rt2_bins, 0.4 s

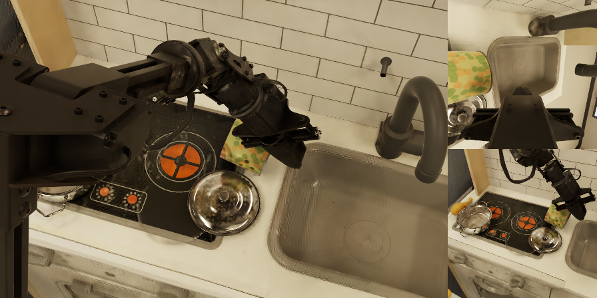R 360 -107 93, 8 -62 -78, 3 -78 62, 0. Camera 18 -160 653, 48 20 -85, 38 -93 0

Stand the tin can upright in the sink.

0 134 144 146 157 130 123 22
